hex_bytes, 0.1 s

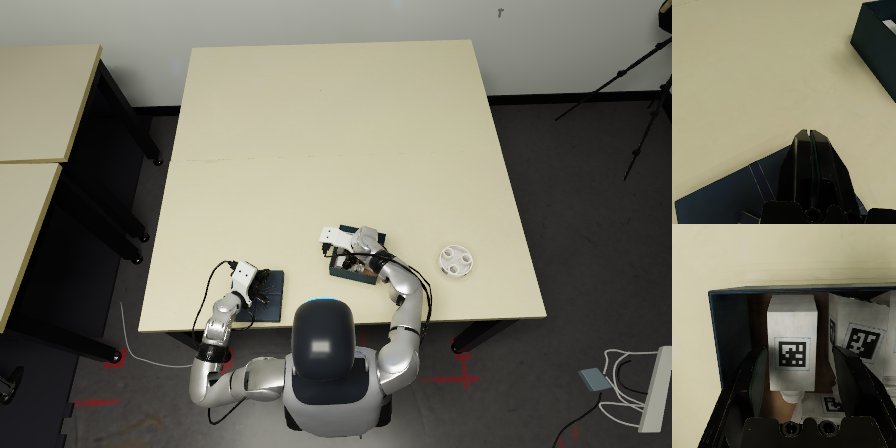R 23 1122 461, -27 96 6, 24 1 97, 44. L -203 1067 399, 48 44 76, 85 -1 -53, 0. Camera 1171, -1 89 46, 100 1 0

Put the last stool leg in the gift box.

8087FE7E880080080078B800800800800800800FFF
